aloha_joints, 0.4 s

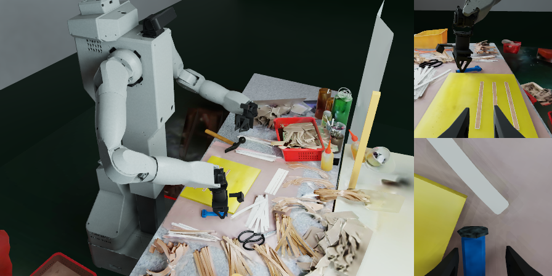R joints -57 -57 94 99 -110 -43 -40, 500 -255 22, 13 4 -99, 29 -96 0, 42. L joints -1 41 -15 -91 39 -9 83, 437 185 181, -10 -100 -1, -100 10 0, 22. Camera 884 -1516 1327, -28 78 -56, 94 34 0
[-0.010, 0.714, -0.255, -1.596, 0.681, -0.161, 1.447, 0.24, -0.991, -0.997, 1.635, 1.729, -1.925, -0.752, -0.697, 0.47]

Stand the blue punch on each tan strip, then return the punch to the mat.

[-0.010, 0.714, -0.255, -1.596, 0.681, -0.161, 1.447, 0.25, -0.980, -0.981, 1.640, 1.706, -1.899, -0.743, -0.665, 0.47]
